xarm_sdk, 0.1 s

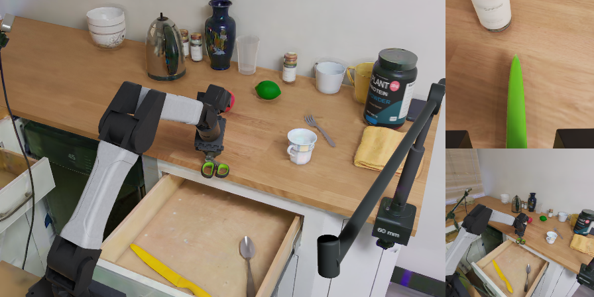R 566 -18 35, 62 22 -75, 28 -96 -5, 18. Camera -402 -511 842, 73 34 -59, 43 -90 0
arm.set_servo_cartesian([565.9, -18.2, 34.6, -176.5, -41.0, 14.0])
arm.set_gripper_position(212)

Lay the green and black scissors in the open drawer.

arm.set_servo_cartesian([509.5, -38.3, 88.4, -179.4, -43.4, 20.9])
arm.set_gripper_position(0)
